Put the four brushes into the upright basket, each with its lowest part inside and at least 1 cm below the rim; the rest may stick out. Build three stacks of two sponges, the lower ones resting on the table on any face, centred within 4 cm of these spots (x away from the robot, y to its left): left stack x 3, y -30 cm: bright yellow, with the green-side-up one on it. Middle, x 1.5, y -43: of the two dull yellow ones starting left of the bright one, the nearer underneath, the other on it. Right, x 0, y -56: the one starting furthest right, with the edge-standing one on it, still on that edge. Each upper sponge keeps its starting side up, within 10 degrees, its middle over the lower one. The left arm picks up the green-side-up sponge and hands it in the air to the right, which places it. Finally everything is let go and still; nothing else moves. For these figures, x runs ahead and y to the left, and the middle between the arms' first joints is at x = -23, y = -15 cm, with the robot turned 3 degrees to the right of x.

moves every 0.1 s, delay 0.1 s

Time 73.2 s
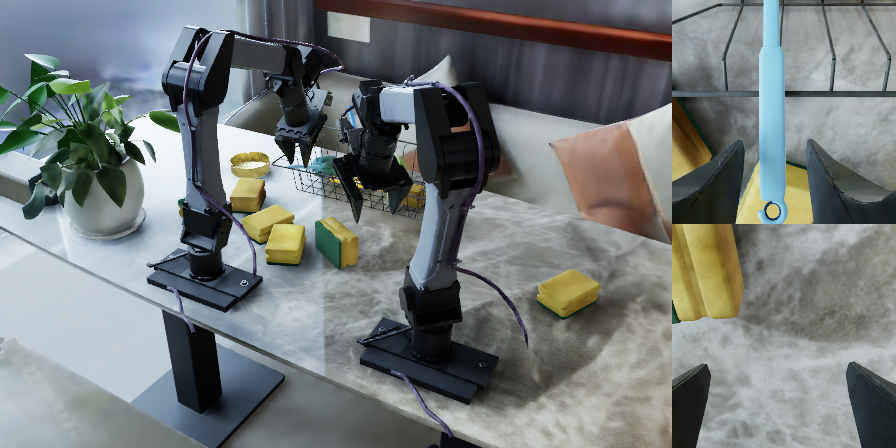C531 R514662526486591539590496542073 L476661583517593532589500454033

R466491512504492505500
R471492511504494505500
R473493511504496505500
R474493510504496505500
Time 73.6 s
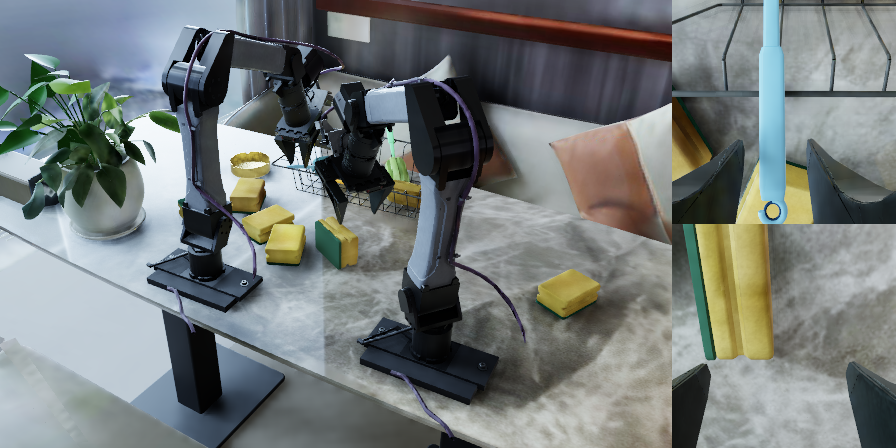C531 R507664529483591539587496548073 L476661583517593532589500454033

R478494507503497504500
R481494507503498504500
R483495506503499504500
R485495505503499504500
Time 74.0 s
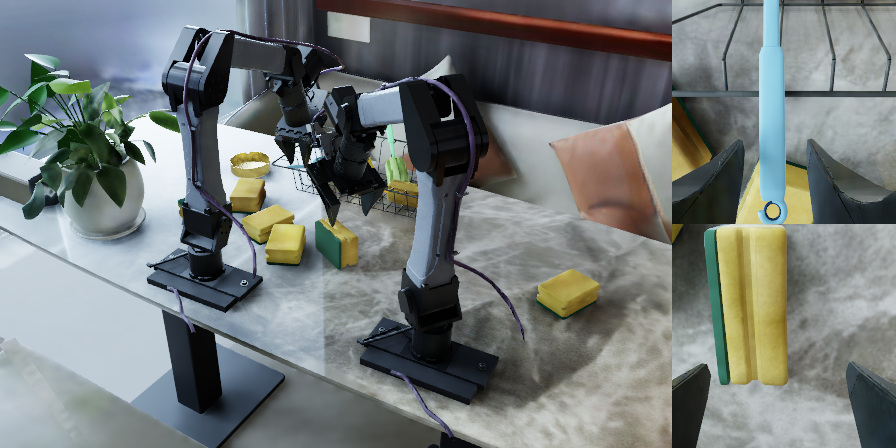C531 R504666531481590539586496550073 L476661583517593532589500454033

R487496502502499503500
R488500500501499503500
R489502499
R491501498
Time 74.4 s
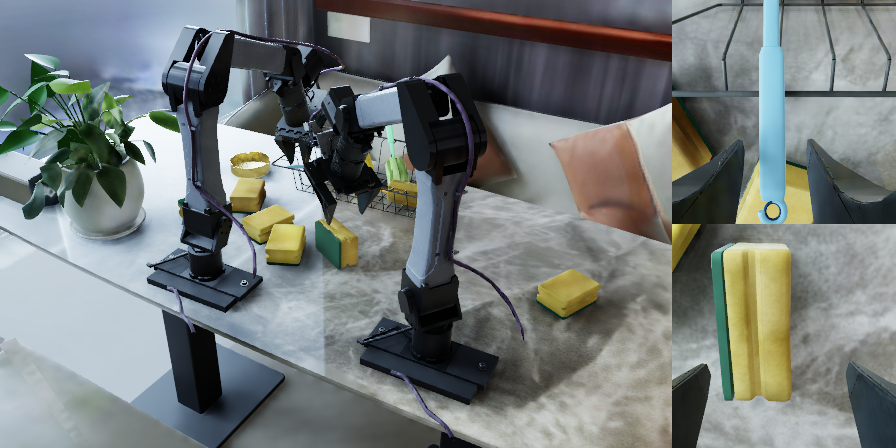C531 R502666533480589542586496550073 L476661583517593532589500454033

R492500496
R491498496
R491498496
R491498497
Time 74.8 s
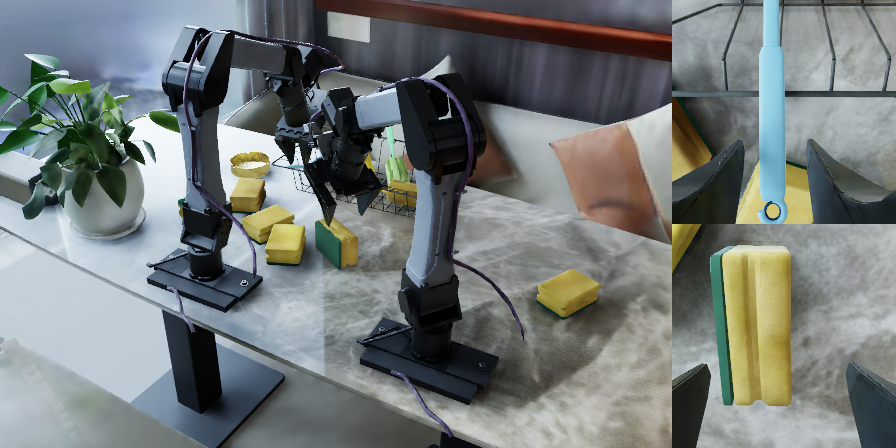C531 R502667533480589541586496550073 L476661583517593532589500454033

R493498497
R496498498
R497498499
R498498499
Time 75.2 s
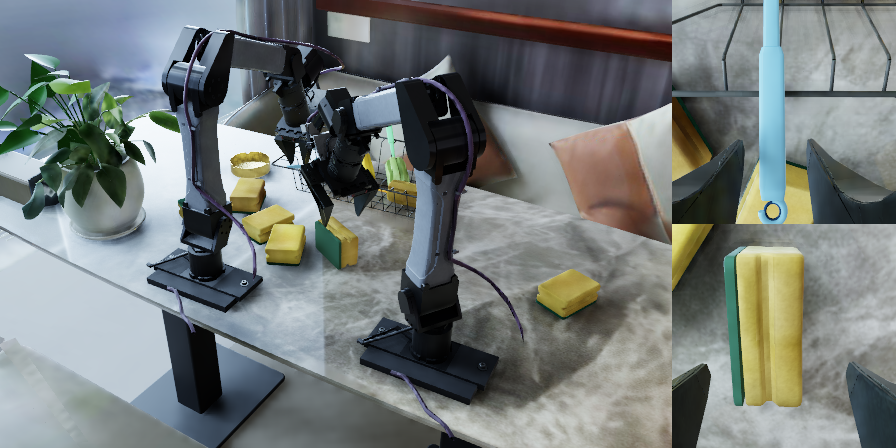C531 R501667532479589541586497550073 L476661583517593532589500454033

R498498500
hold
hold
hold
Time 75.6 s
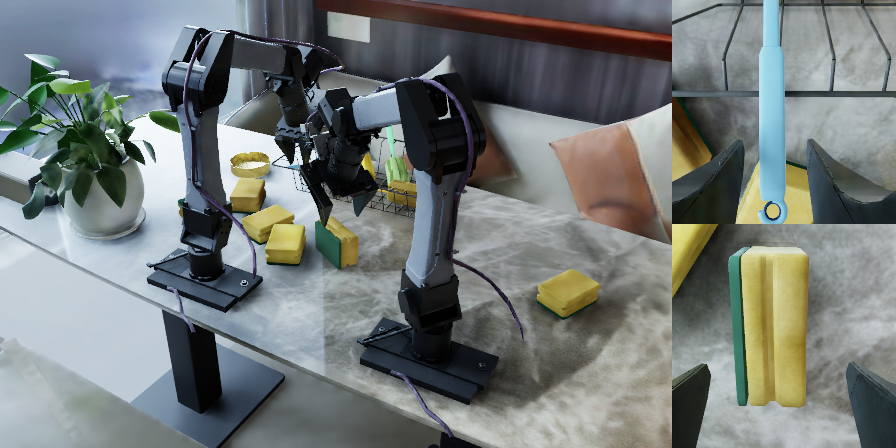C531 R500667532479589540586498551073 L476661583517593532589500454033

R498508499
R496517499
R498518496
R500519496
R501519498
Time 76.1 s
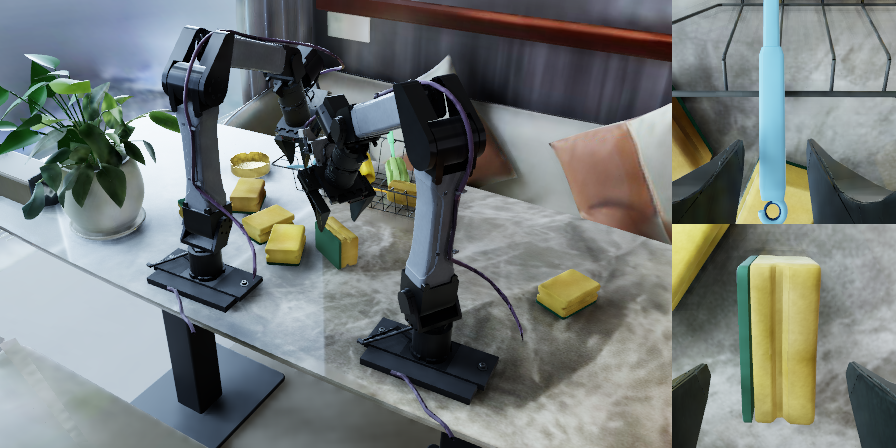C531 R498670532477588542586498551073 L476661583517593532589500454033

R502520498
R503519497498501498500
R503517498
R503515498
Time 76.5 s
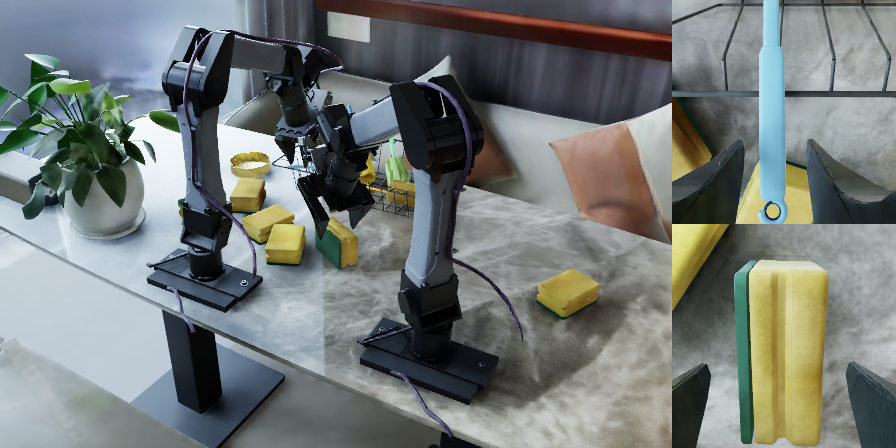C531 R498675532476587543586498551073 L476661583517593532589500454033

R503513498498501498500
R503513498498501498500
R503514498498501498500
R503514498498501497500
